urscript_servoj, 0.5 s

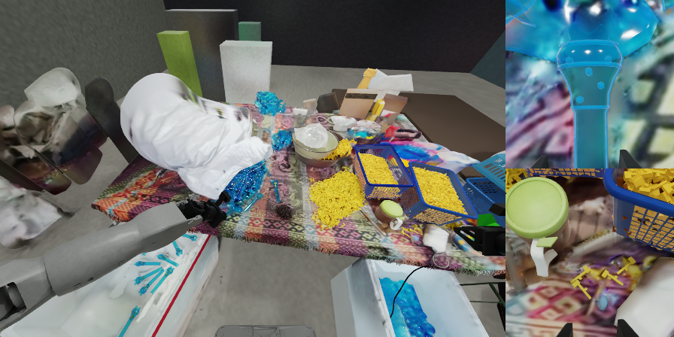R joints 44 -43 -46 117 -47 -50 15, 391 -597 194, 71 0 -71, 0 -100 0, 22. L joints 41 60 -74 -104 58 38 -3, 542 199 16, 41 -33 -85, -71 -70 -7, 36. Torso joints -371. Base. Camera 161 59 715, 69 0 -72, 0 -100 0
servoj([0.7767, -0.7451, -0.7965, 2.0406, -0.8130, -0.8779, 0.2655]) # right
rq_move(192) # right
servoj([0.7238, 1.0437, -1.2966, -1.8098, 1.0065, 0.6701, -0.0454]) # left
rq_move(154) # left
set_torso([-0.371])
set_base([0.000, 0.000, 0.0000])

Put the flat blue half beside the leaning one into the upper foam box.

rq_move(194) # right
servoj([0.7238, 1.0418, -1.2966, -1.8042, 1.0042, 0.6701, -0.0431]) # left
rq_move(155) # left
